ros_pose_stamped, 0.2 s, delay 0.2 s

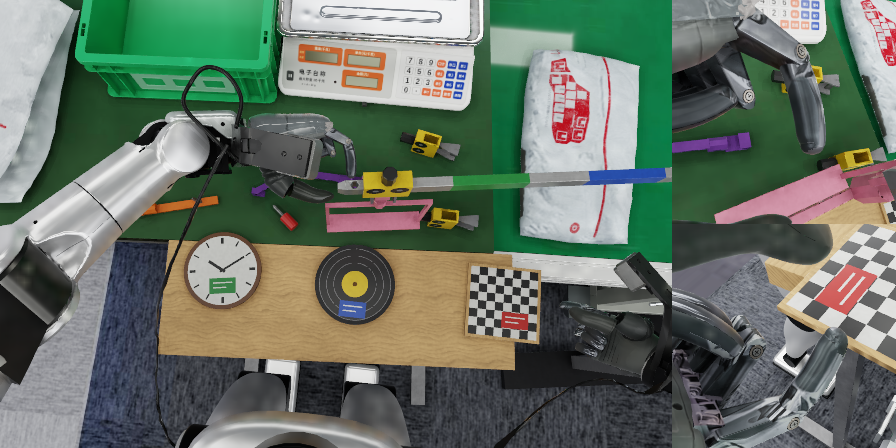R 282 -379 66, 1 99 -11, 21 -11 -97, 36, tips 69 133 110, 68 149 132, 26 100 80, 22 99 84, 8 124 87. L 404 -10 228, -52 -69 -50, -79 61 -2, 31, tips 41 -131 115, 23 -140 147, -11 -109 87, -17 -112 85, -26 -133 88. Camera 209 -22 908, 20 2 -98, 9 -100 0
right_pose: {position: {x: 0.2819, y: -0.3794, z: 0.0657}, orientation: {x: -0.740, y: -0.078, z: -0.074, w: 0.663}}
right_gripper: {position: 0.0356}
right_thumb: {thumb_x: 0.0687, thumb_y: 0.1334, thumb_z: 0.1100}
right_index: {index_x: 0.0683, index_y: 0.1494, index_z: 0.1324}
right_middle: {middle_x: 0.0260, middle_y: 0.1002, middle_z: 0.0803}
right_ring: {ring_x: 0.0224, ring_y: 0.0986, ring_z: 0.0836}
right_little: {little_x: 0.0082, little_y: 0.1239, little_z: 0.0872}
left_pose: {position: {x: 0.4042, y: -0.0099, z: 0.2276}, orientation: {x: 0.380, y: -0.777, z: 0.228, w: 0.446}}
left_gripper: {position: 0.0306}
left_thumb: {thumb_x: 0.0408, thumb_y: -0.1314, thumb_z: 0.1151}
left_index: {index_x: 0.0230, index_y: -0.1398, index_z: 0.1470}
left_middle: {middle_x: -0.0111, middle_y: -0.1091, middle_z: 0.0869}
left_ring: {ring_x: -0.0171, ring_y: -0.1116, ring_z: 0.0852}
left_little: {little_x: -0.0263, little_y: -0.1330, little_z: 0.0885}

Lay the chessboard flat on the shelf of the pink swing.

right_pose: {position: {x: 0.2730, y: -0.3842, z: 0.0565}, orientation: {x: -0.721, y: 0.018, z: -0.058, w: 0.690}}
right_gripper: {position: 0.0343}
left_pose: {position: {x: 0.4045, y: -0.0099, z: 0.2277}, orientation: {x: 0.380, y: -0.777, z: 0.228, w: 0.446}}
left_gripper: {position: 0.0336}
left_thumb: {thumb_x: 0.0406, thumb_y: -0.1318, thumb_z: 0.1144}
left_index: {index_x: 0.0229, index_y: -0.1393, index_z: 0.1468}
